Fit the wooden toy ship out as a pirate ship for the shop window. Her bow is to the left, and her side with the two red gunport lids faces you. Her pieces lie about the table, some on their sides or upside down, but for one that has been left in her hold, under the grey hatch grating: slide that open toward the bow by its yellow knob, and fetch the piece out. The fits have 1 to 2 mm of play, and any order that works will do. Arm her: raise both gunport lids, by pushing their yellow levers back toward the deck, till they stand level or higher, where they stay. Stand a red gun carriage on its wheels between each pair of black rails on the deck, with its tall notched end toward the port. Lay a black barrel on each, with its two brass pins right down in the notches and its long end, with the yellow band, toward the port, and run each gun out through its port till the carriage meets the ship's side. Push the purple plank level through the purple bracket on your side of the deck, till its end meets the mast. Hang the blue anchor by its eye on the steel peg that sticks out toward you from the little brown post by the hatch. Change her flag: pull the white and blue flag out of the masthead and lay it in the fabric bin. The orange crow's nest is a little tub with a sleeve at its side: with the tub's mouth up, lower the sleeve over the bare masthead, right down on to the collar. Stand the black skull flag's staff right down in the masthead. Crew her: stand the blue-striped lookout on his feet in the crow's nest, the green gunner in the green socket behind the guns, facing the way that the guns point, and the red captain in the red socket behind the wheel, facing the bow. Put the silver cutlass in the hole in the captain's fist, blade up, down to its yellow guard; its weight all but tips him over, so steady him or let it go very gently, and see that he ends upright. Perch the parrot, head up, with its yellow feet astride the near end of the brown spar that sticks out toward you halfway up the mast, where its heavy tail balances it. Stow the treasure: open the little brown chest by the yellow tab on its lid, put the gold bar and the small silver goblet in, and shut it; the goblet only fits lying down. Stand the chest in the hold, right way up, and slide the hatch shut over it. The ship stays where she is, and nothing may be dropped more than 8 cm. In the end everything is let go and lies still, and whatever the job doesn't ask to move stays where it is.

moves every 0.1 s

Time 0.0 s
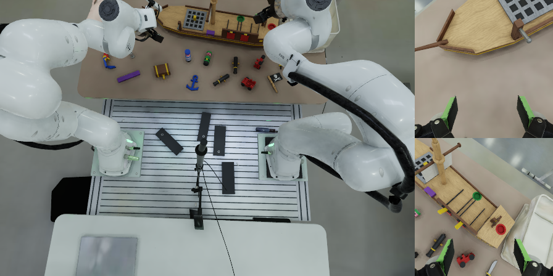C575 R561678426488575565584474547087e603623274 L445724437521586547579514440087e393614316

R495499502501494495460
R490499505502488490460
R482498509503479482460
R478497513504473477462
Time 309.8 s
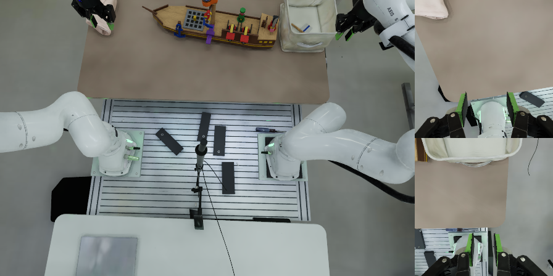C575 R630680397500600501600500495032e639631281 L405689415501600499598499478060e354625309

R459514524500502500521
R449518530500502500511
R443520533500503500500
R444519533500503500500e472478537
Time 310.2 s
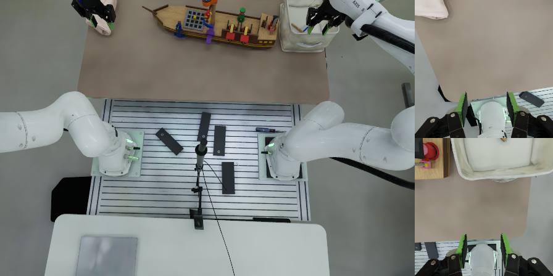C575 R610687408501600501600500492052e634625292 L405689415501600499598499478060e354625309

R445518533500503500500e468480537
R445518533500503500500
R443518533500503501500
R445517533500503501500
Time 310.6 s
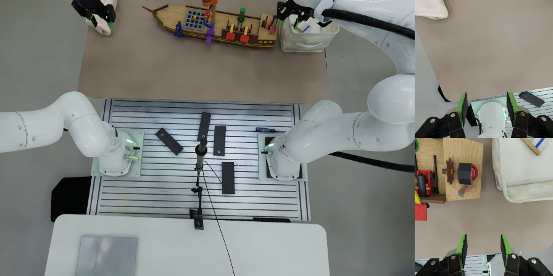C575 R587695422501600501599499488052e621617308 L405689415501600499598499478060e354625309

R446518534499503501500
R444519534499503500500
R447518534500503501500
R450518534500503501500
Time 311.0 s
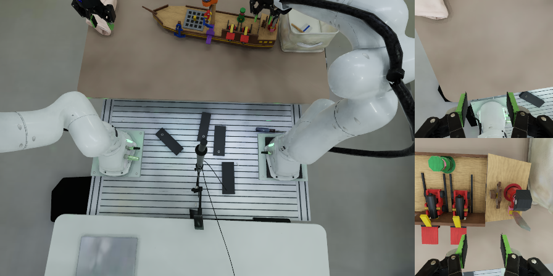C575 R562705437501600501599499484052e598616326 L405689415501600499598499478060e354625309

R458519536500503501500
R463521539500503500500
R473519534
R481515527500502501500
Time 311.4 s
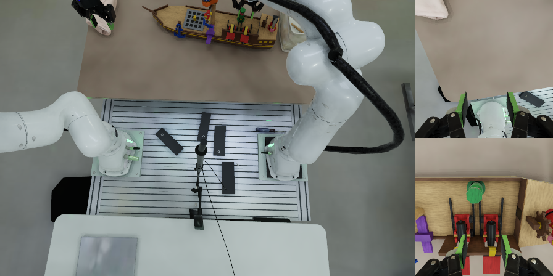C575 R549713450502600501598499481052e580622338 L405689415501600499598499478060e354625309

R490514517
R494518511
R497520506
R499519504
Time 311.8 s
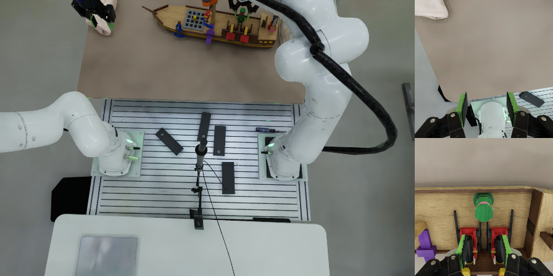C575 R546721456501600501598499479052e574626344 L405689415501600499598499478060e354625309

R500510501
R500503500e505500503
R499498500e506499502
R501498500
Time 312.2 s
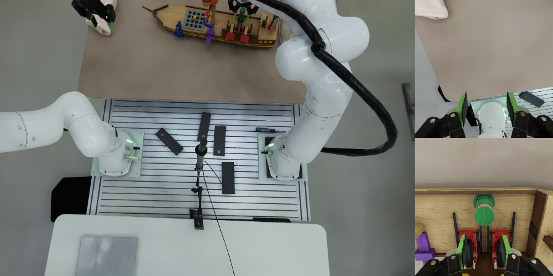C575 R546722456500600501598500479052e575626344 L405689415501600499598499478060e354625309

hold
hold
hold
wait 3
R500511500
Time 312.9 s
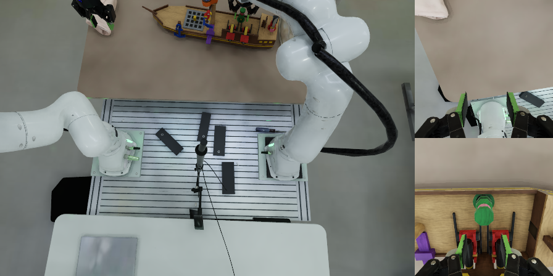C575 R546723456500600501598500479052e575626345 L405689415501600499598499478060e354625309

R500520501
R500520502
R499515502
R499510500
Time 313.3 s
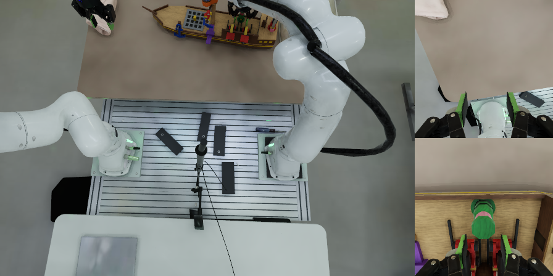C575 R546729456501600501598499479052e573627346 L405689415501600499598499478060e354625309

R500511500
R499510501
R499508500
R499506500
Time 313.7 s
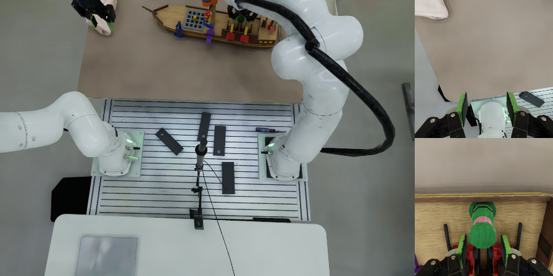C575 R546733456501600501598499479052e572628347 L405689415501600499598499478060e354625309

R499505499
R498502498
R498501497
R498500497
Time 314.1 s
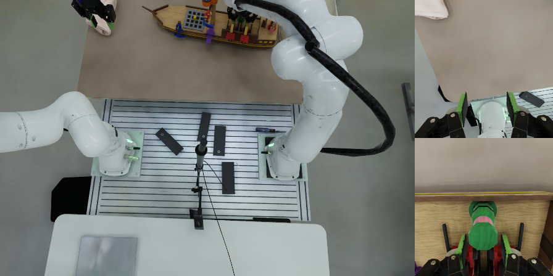C575 R546734455501600501598500479052e572628346 L405689415501600499598499478060e354625309

R499500496
R499501496
R499500497
hold
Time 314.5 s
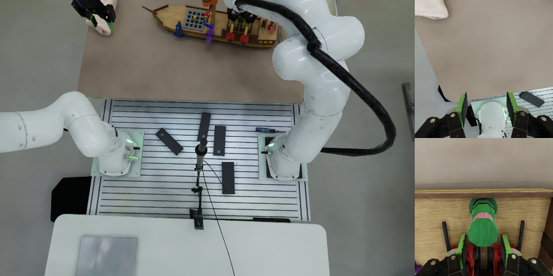C575 R545734454500600501598500479052e573627346 L405689415501600499598499478060e354625309

hold
hold
R500494503
R501487507
R502477507
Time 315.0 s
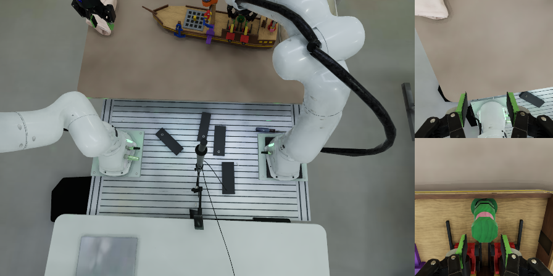C575 R545731455500600501598500479052e573627345 L405689415501600499598499478060e354625309

R502473504
R501470500
R501470498
R509470490500499499500
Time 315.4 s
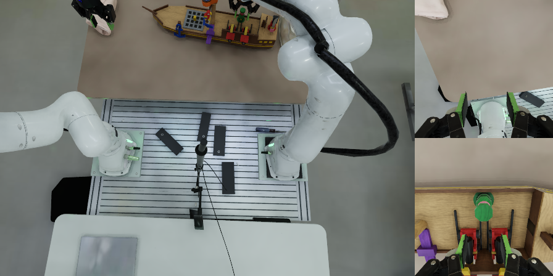C575 R546718455500600501598500480052e577624342 L405689415501600499598499478060e354625309

R516470482500498499500
R528473467500495500500
R536477459500493500500
R542479454500492500500
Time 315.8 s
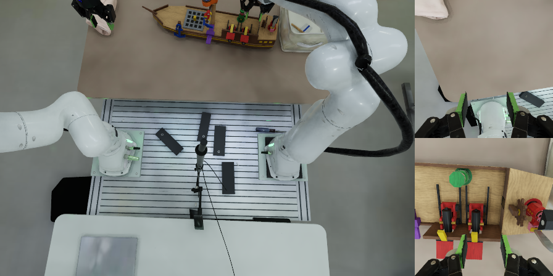C575 R558707441501600501599499487052e592618330 L405689415501600499598499478060e354625309

R543477455500492500500
R546477456500491500500
R548477459501490500500
R549477461501490500500
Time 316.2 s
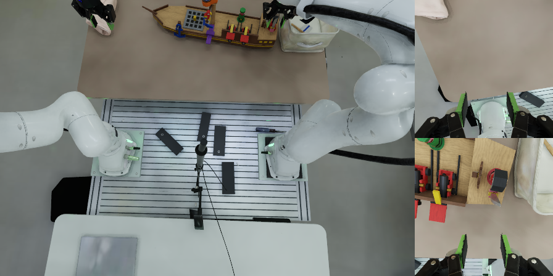C575 R577697423500600501600500501052e615616312 L405689415501600499598499478060e354625309

R548477461500490500500e537510455
R542480467500491500500e526510461
R536483472500493500500
R523489481500496500500
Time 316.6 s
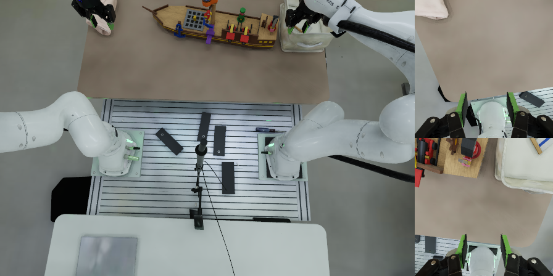C575 R592690411500600501599500512052e627620298 L405689415501600499598499478060e354625309

R515493487
R506497495
R502499498
hold
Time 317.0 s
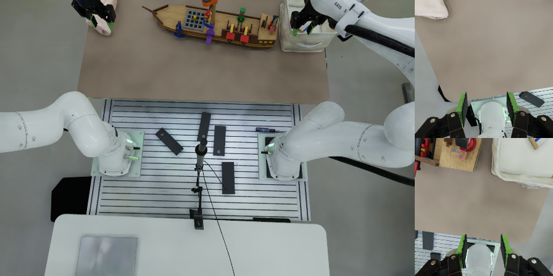C575 R595688408500600501599500513052e629622294 L405689415501600499598499478060e354625309

hold
hold
hold
hold
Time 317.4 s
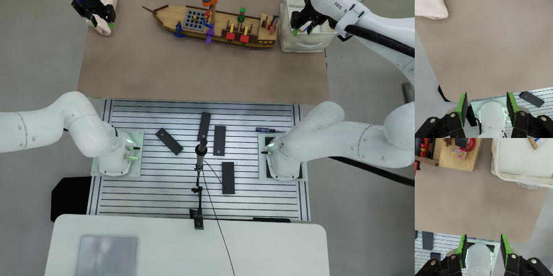C575 R596688408500600501599500513052e629622294 L405689415501600499598499478060e354625309

hold
hold
hold
hold
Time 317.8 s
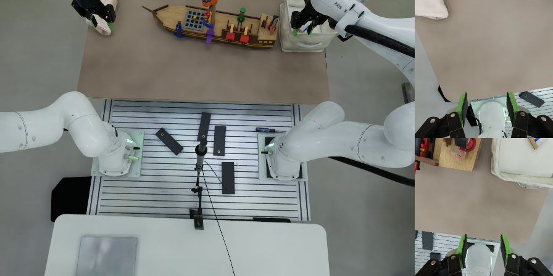C575 R596688408500600501599500513052e629622294 L405689415501600499598499478060e354625309

hold
hold
hold
hold
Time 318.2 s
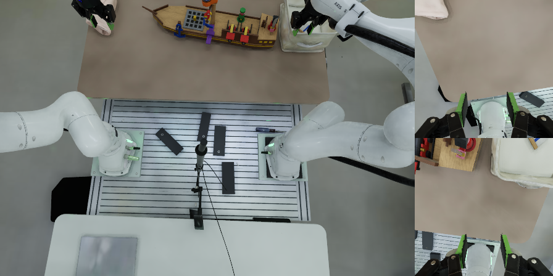C575 R596688408500600501599500513052e629622294 L405689415501600499598499478060e354625309

done
